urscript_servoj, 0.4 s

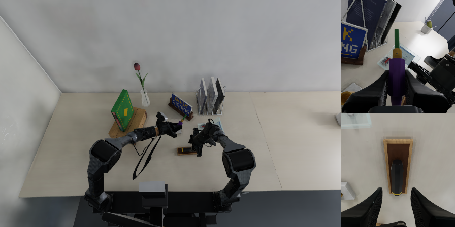R joints 11 100 -53 28 49 80, 278 -164 69, -2 34 -94, -100 -4 1, 44. L joints -34 115 -62 55 -42 -63, 364 -87 162, 35 -88 -31, -77 -46 45, 22. Camera -100 -24 1043, 53 -2 -85, -2 -100 1
servoj([0.1978, 1.7386, -0.9236, 0.4929, 0.8486, 1.3934]) # right
rq_move(142) # right
servoj([-0.5985, 2.0013, -1.0873, 0.9552, -0.7333, -1.0998]) # left
rq_move(198) # left

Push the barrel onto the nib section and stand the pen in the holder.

servoj([0.2077, 1.7941, -0.8747, 0.5327, 0.7474, 1.3274]) # right
rq_move(139) # right
rq_move(255) # left
